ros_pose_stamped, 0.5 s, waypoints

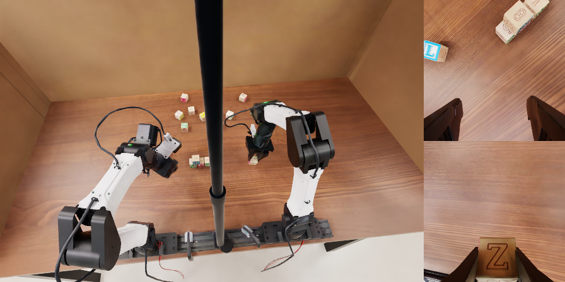R 283 -166 61, -23 22 -95, -12 -97 -20, 29. L 255 164 131, 32 -28 -91, -66 -75 0, 59. Camera -166 21 901, 55 -3 -83, -10 -100 -3
right_pose: {position: {x: 0.2828, y: -0.1661, z: 0.0613}, orientation: {x: -0.985, y: 0.046, z: 0.123, w: 0.108}}
right_gripper: {position: 0.0293}
left_pose: {position: {x: 0.2550, y: 0.1637, z: 0.1312}, orientation: {x: 0.913, y: -0.346, z: 0.202, w: 0.077}}
left_gripper: {position: 0.0590}

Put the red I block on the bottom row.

right_pose: {position: {x: 0.2892, y: -0.0713, z: 0.0921}, orientation: {x: -0.904, y: -0.303, z: -0.121, w: 0.276}}
right_gripper: {position: 0.0163}
left_pose: {position: {x: 0.2550, y: 0.1637, z: 0.1311}, orientation: {x: 0.913, y: -0.346, z: 0.201, w: 0.077}}
left_gripper: {position: 0.0592}
